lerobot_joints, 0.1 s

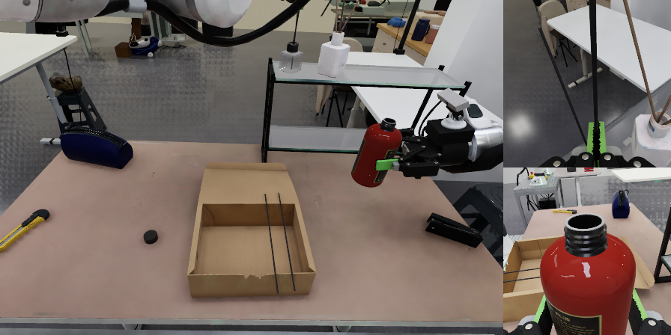R joints 38 -24 -49 -147 64 107 -125, 422 -262 220, 9 97 -23, 100 -9 -1, 70. L joints -31 17 -7 -82 5 164 2, 675 -99 464, 72 -55 -42, -62 -79 -4, 2. Camera -54 20 554, 78 -3 -62, 0 -100 4
{"right_j1.pos": 38.2, "right_j2.pos": -23.6, "right_j3.pos": -49.3, "right_j4.pos": -146.8, "right_j5.pos": 63.5, "right_j6.pos": 107.3, "right_j7.pos": -125.3, "right_grip.pos": 80, "left_j1.pos": -31.5, "left_j2.pos": 17.3, "left_j3.pos": -6.9, "left_j4.pos": -81.7, "left_j5.pos": 5.0, "left_j6.pos": 164.3, "left_j7.pos": 2.2, "left_grip.pos": 3}

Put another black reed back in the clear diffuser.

{"right_j1.pos": 38.2, "right_j2.pos": -23.6, "right_j3.pos": -49.3, "right_j4.pos": -146.8, "right_j5.pos": 63.5, "right_j6.pos": 107.3, "right_j7.pos": -125.3, "right_grip.pos": 34, "left_j1.pos": -31.4, "left_j2.pos": 20.0, "left_j3.pos": -8.0, "left_j4.pos": -76.2, "left_j5.pos": 5.6, "left_j6.pos": 156.9, "left_j7.pos": 6.6, "left_grip.pos": 1}
